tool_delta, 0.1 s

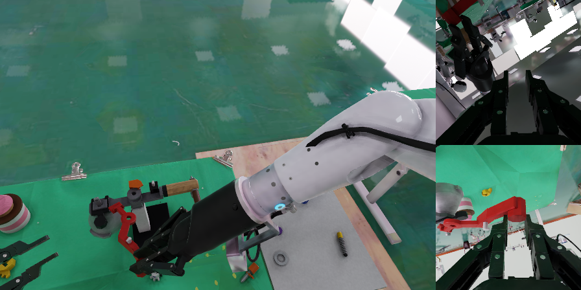R -98 489 152, -72 68 -16, -3 -26 -97, 21. L -210 390 132, 74 9 66, -56 -45 69, 22. Camera 763, 6 75 65, 100 -7 0

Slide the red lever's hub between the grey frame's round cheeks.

R505487502507506482487 L500500500500500500501
